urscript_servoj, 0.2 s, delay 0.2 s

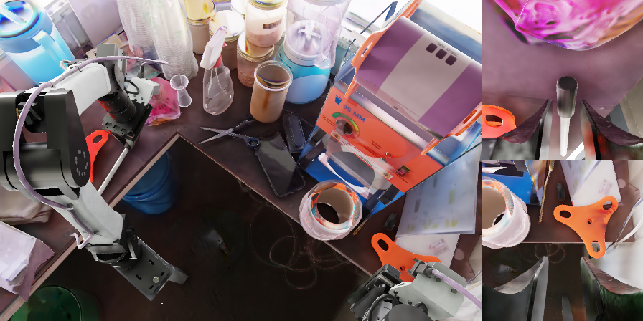R joints 15 39 44 -37 13 7, 242 -201 208, 86 0 -51, 0 -100 1, 34. L joints 41 101 61 -47 2 28, 202 419 20, 6 1 -100, 23 -97 1, 29. Camera 77 -30 798, 30 23 -92, 61 -79 0
servoj([0.2582, 0.6864, 0.7708, -0.6374, 0.2267, 0.1238]) # right
rq_move(156) # right
servoj([0.7187, 1.7574, 1.0592, -0.8220, 0.0379, 0.4824]) # left
rq_move(170) # left

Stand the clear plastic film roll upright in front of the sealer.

servoj([0.2552, 0.6952, 0.7703, -0.6363, 0.2304, 0.1265]) # right
rq_move(154) # right
servoj([0.7175, 1.6681, 1.2613, -1.1095, 0.0379, 0.4841]) # left
rq_move(168) # left
